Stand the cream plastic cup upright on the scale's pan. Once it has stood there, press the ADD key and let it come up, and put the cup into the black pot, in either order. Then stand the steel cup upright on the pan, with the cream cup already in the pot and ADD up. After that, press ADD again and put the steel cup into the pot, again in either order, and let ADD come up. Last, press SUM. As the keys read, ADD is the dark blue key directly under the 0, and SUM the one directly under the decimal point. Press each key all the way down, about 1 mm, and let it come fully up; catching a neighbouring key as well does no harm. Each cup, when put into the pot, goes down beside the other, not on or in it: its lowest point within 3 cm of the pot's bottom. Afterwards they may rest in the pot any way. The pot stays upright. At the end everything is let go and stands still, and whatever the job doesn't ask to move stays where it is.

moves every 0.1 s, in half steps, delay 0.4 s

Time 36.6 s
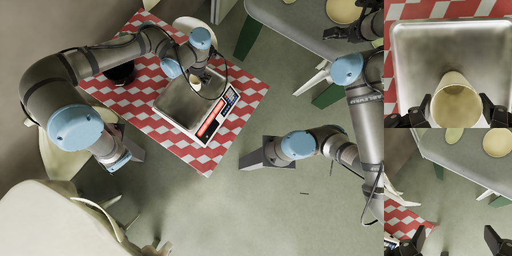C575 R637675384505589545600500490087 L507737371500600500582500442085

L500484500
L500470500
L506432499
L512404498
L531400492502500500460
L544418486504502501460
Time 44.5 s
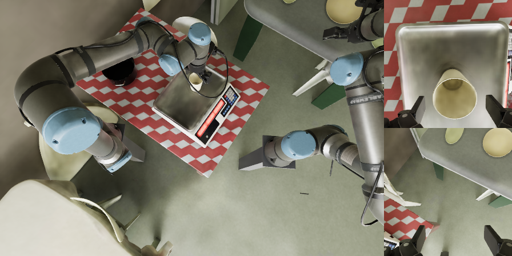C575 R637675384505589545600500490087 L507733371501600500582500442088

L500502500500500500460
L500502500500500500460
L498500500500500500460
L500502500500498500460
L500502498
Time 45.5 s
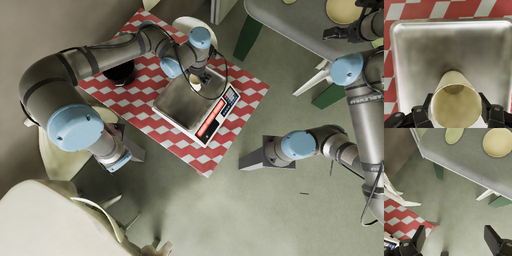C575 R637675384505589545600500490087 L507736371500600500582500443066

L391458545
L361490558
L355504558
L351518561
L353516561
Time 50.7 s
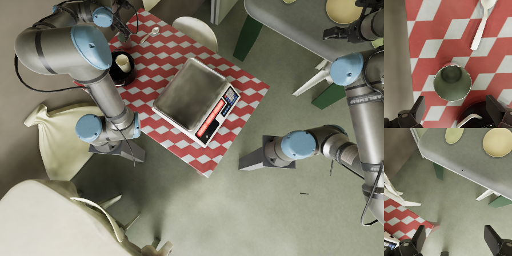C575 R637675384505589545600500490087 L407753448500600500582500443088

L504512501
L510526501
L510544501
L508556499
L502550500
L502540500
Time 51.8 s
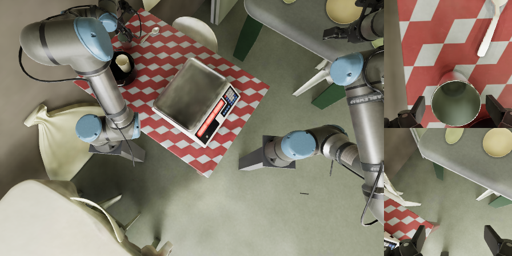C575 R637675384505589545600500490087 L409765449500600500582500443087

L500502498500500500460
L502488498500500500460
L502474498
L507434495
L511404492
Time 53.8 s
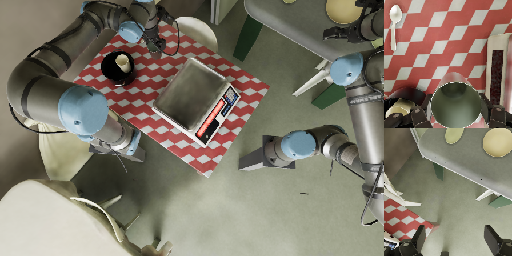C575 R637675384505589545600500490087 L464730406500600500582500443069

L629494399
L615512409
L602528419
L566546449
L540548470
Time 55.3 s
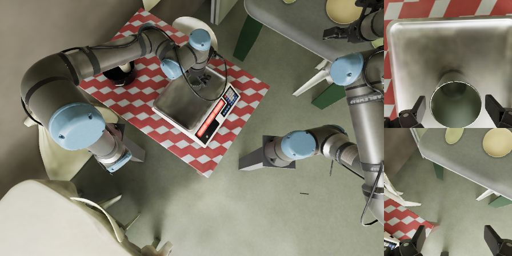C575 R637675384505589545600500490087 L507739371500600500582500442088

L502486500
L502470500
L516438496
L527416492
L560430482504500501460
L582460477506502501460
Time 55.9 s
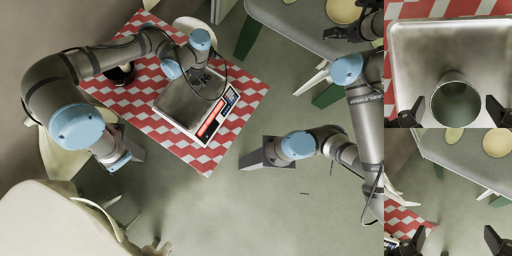C575 R637675384505589545600500490087 L507737371500600500582500442088

L614514466515506506460
L630544464521508507460
L644572458528510510460
L642576462528510510460
L636590463526510513464
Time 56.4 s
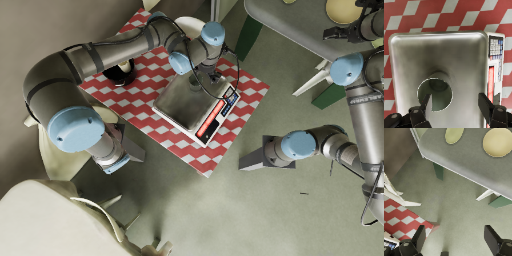C575 R637675384505589545600500490087 L521725367499600504581503441056

L628600464524508511479
L599608470517504506493
L574608478508502503500
L537582489
L520558495
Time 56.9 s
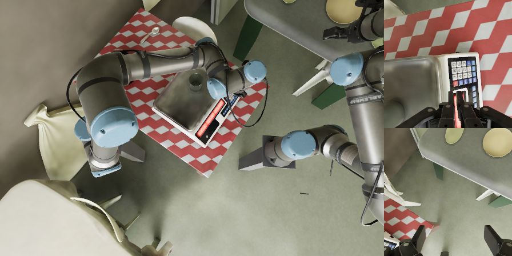C575 R637675384505589545600500490087 L553744359491596525575523438001

L504526499
L502514500
hold
hold
hold
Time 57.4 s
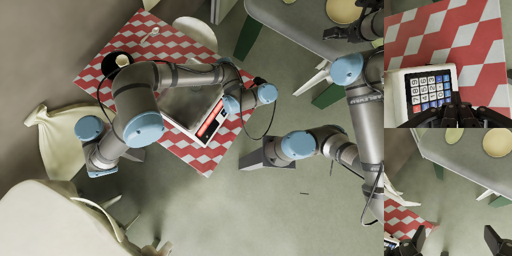C575 R637675384505589545600500490087 L563761356490595529574526438000

L494516503
L489528506
L485534508
L487530510
L489522508
L491516507
L493512505
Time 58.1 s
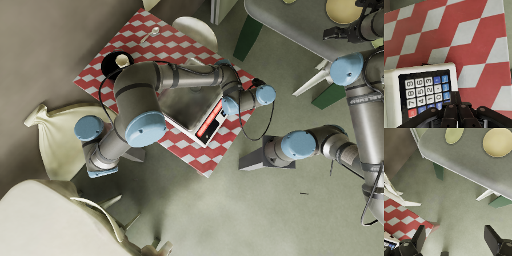C575 R637675384505589545600500490087 L561765356490595529574526438000

L495510505
L494508503
L494508503
L494506503
L495506505
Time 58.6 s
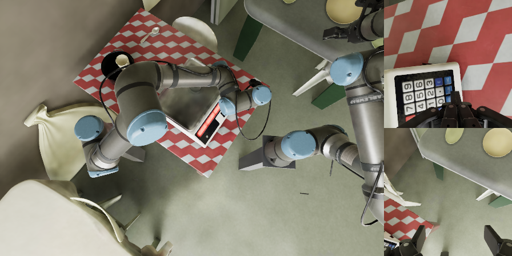C575 R637675384505589545600500490087 L560768358490595529574526438000

L494506503
L494506503
L494506503
L494506503
L494506503
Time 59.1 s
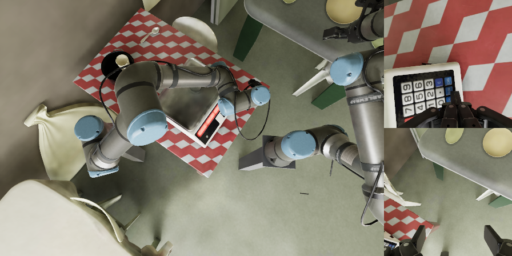C575 R637675384505589545600500490087 L560769358491595529574526438000

L494506503
L494506503
L494506503
L494506503
L494506503
L494506503
L494506503
L494506503
L500494498
L505484495
L513448490500500500540
L518418487500500500540
L509386493498500498540
L500376498495498497540
L463380509489496493540
L434390519483494492540
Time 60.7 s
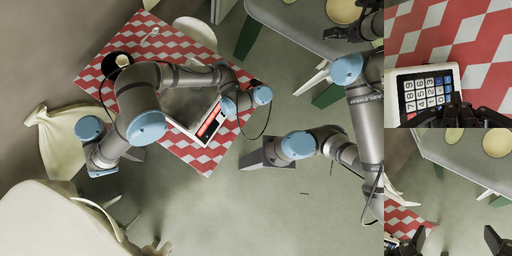C575 R637675384505589545600500490087 L561762357490595529574526438014

L393412531477492491536
L376426535474492489524
L360444538474490489512
L358450538476492489500
L360458538481492493500
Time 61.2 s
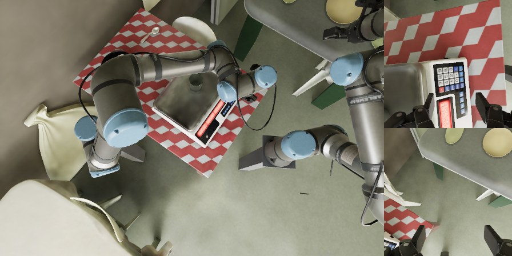C575 R637675384505589545600500490087 L552737359493598519577517439076

L364460537485496494500
L387476532494498497500
L409490525
L448512515
L471520508
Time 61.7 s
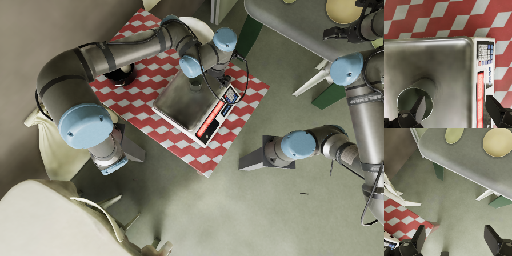C575 R637675384505589545600500490087 L520726368499600501582501442088

L492518503
L496508501
hold
hold
hold
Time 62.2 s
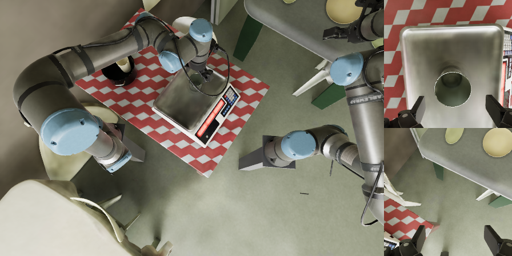C575 R637675384505589545600500490087 L507728371500600500582500442088

L500512500
L500524502
L500544502
L500554502
L500552500
L500540500
L500520500498500500460
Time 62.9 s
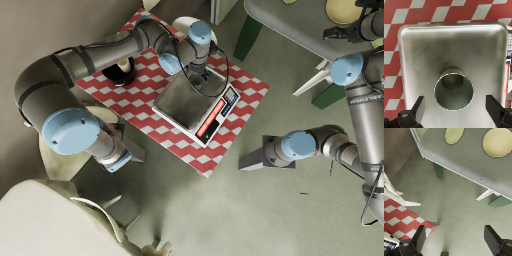C575 R637675384505589545600500490087 L507731371500600501582500442088

L500510500498500500460
L500502500498500500460
L500500500500500500460
L500500500500500500460
L500500500500500500460
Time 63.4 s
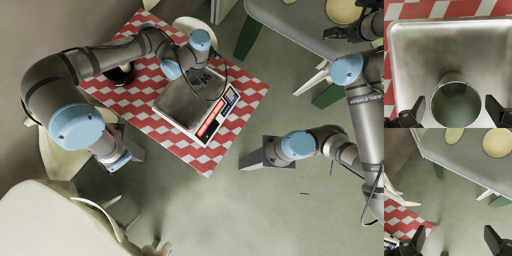C575 R637675384505589545600500490087 L507739371500600500582500442071

L500486500500500500460
L498472500
L477444505
L455428510
L408438523
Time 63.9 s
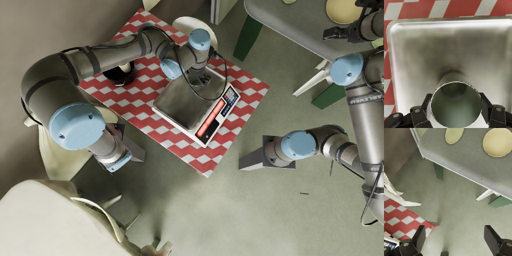C575 R637675384505589545600500490087 L507739371500600500582500442069

L377460529
L345492536
L341506534
L337518537
L339516536
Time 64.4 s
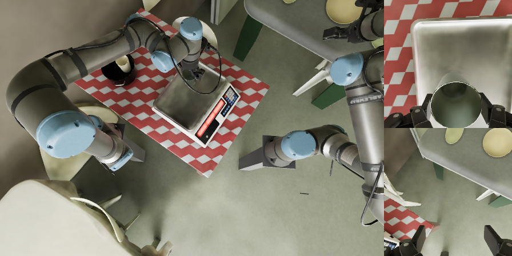C575 R637675384505589545600500490087 L493727375500600500582500442069

L340516538
L339518536
L337518537
L337518537
L337516537
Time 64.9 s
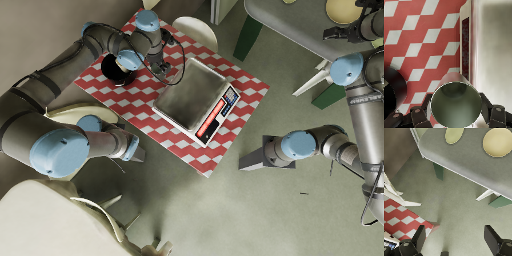C575 R637675384505589545600500490087 L456730383500600500582500442069

L339518536
L355516532
L373514530
L414510520
L441508512
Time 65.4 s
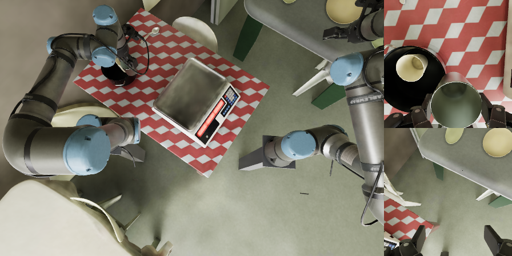C575 R637675384505589545600500490087 L419734391500600500582500442069

L477504505
L488502502
hold
hold
hold
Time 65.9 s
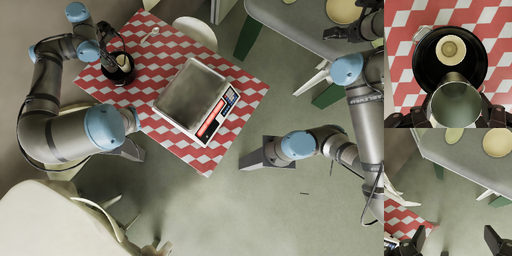C575 R637675384505589545600500490087 L400737396500600500582500442069

L498510500
L494522501
L492554501
L492576501
L496594499
L498596498
L500580498
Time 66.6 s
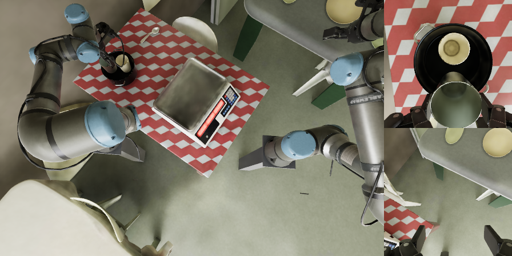C575 R637675384505589545600500490087 L399741396500600500582500442069

L500562500
L500538500
L500530500
L500514500500498500514
L500508500500498500510
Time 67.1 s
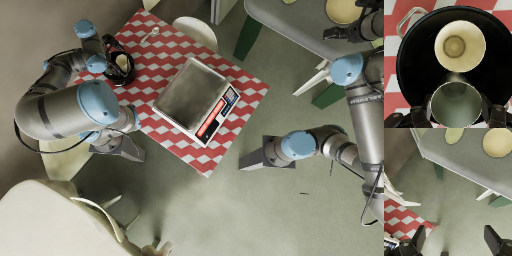C575 R637675384505589545600500490087 L399759396500600500582500442069

L502502500500500500510
L502500500500500500505
L500500500
hold
hold
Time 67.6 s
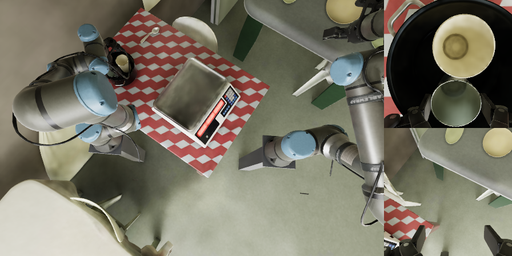C575 R637675384505589545600500490087 L399763396500600500582500443080

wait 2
L502486500
L502472500
L514436496
L523412495
L559404488500500500460
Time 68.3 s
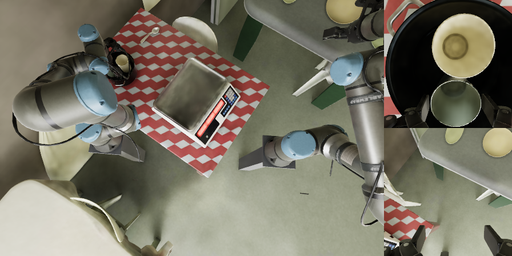C575 R637675384505589545600500490087 L399763396500600500582500443078

L586414482500500500460
L625444471500500500460
L645466468502500502460
L659490464504502501460
L659494464506502503463
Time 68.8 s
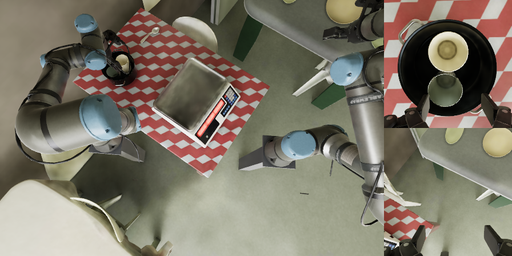C575 R637675384505589545600500490087 L408746394500600500582500443062

L657500464508504503473
L657500464508504503489
L657498466510504503500
L657498466511502505500
L659498464511504507500
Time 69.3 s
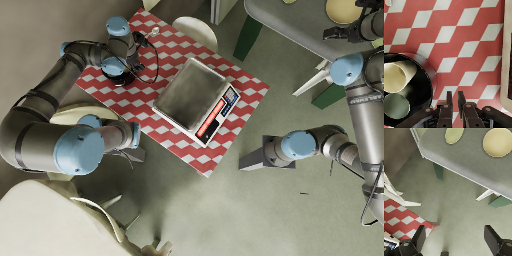C575 R637675384505589545600500490087 L442741386499600504581503442001

L657500464511504507500
L659498464513504504500
L657500466513504504500
L657498464513504504500
L657500464511504505500
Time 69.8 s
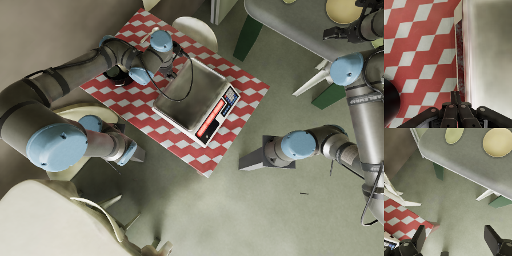C575 R637675384505589545600500490087 L478741378495599512579511439000

L657500464511504505500
L657500464511504505500
L657500464509504505500
L657500464509502505500
L655504464506502503500
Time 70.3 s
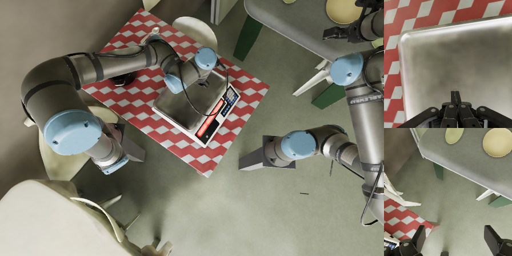C575 R637675384505589545600500490087 L514740370493597522576520438000

L653508465506502501500
L627536470
L604562476
L560592484
L537600491
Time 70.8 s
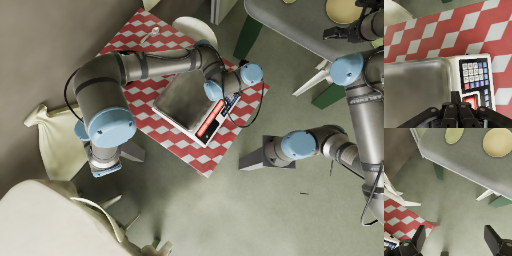C575 R637675384505589545600500490087 L550740363491595528574525438000

L512584496
L504560497
L500528498
L498514498
L498504498
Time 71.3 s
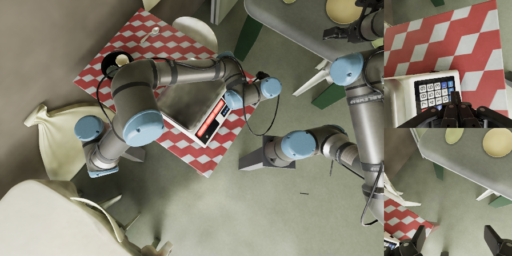C575 R637675384505589545600500490087 L565758359491595529574526438000

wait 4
L494514503
L489526506
L487532508
L487528508
L491520507
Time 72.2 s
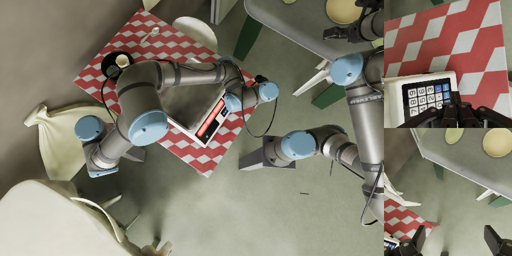C575 R637675384505589545600500490087 L565762359491595529574526438000

L491516507
L493510507
L493510505
L495508505
L497506505
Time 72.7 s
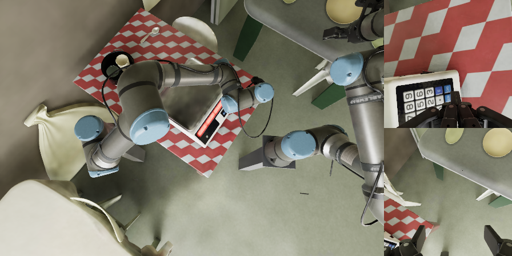C575 R637675384505589545600500490087 L562767360491595529574526438000

L497506505
L496506503
L496506503
L494506503
L494506503
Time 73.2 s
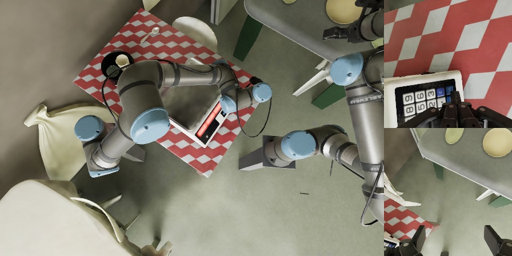C575 R637675384505589545600500490087 L562769361491595529574526438000

L494506503
L494504503
L494504503
L494504503
L494506503
L494504503
L494504503
L494504503
L494504503
L494506503
L500496498
L505486495
L516456488501498504540
L528432482500500502540
L526394484500500500540
L517372490500500498540
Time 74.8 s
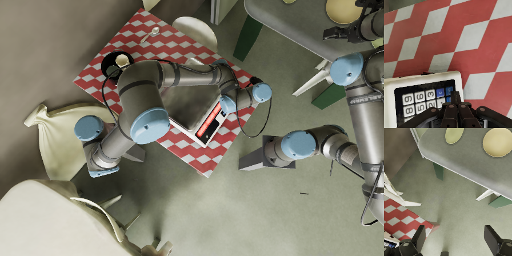C575 R637675384505589545600500490087 L562768361491595529574526438000

L509370495500500498540
L507388495500500500540
L506424497500500500537
L504448499500500500524
L500476500502500498512
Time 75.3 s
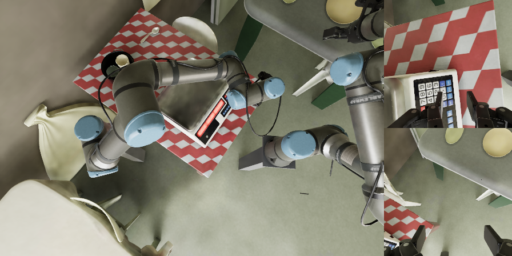C575 R637675384505589545600500490087 L566746358490595529574527438051

L500484500
L500494500
L500494502
L500496502
L500496502
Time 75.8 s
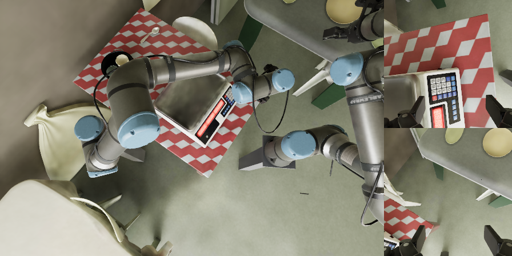C575 R637675384505589545600500490087 L567736357490595529574527438088

L500496500
hold
hold
hold
hold
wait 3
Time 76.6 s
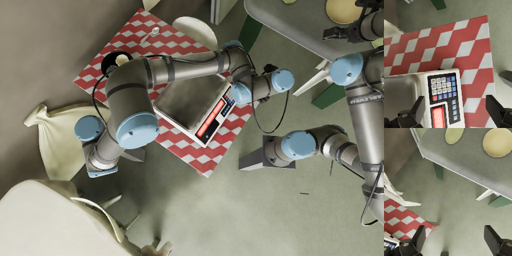C575 R637675384505589545600500490087 L567736357490595529574526438088

hold
hold
hold
hold
hold
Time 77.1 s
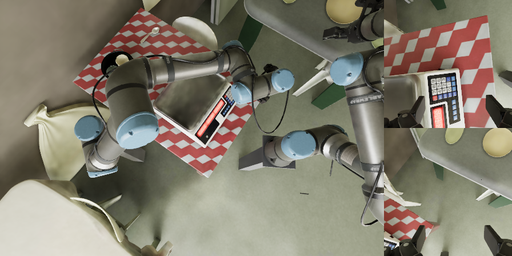C575 R637675384505589545600500490087 L567736357490595529574526438088

hold
hold
hold
hold
hold
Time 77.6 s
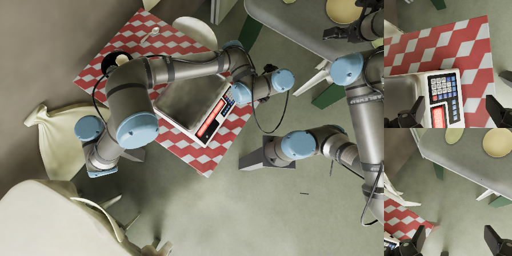C575 R637675384505589545600500490087 L567736357490595529574526438088

done
